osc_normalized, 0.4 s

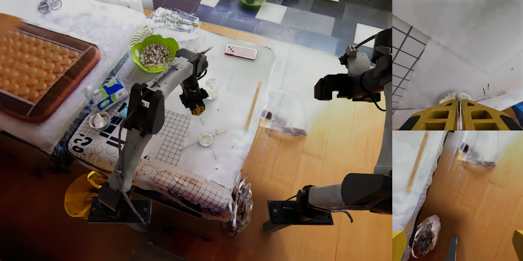R 274 -358 321, 46 1 -89, -1 -100 -1, 93. L 377 44 71, -25 -20 -95, 35 -93 11, 1. Camera -159 45 849, 50 1 -87, 1 -100 0

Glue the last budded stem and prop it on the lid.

[0.000, 0.000, 0.000, 0.000, 0.000, 0.000, -0.99, -0.019, 0.007, -0.068, 0.012, 0.042, 0.007, 1.00]
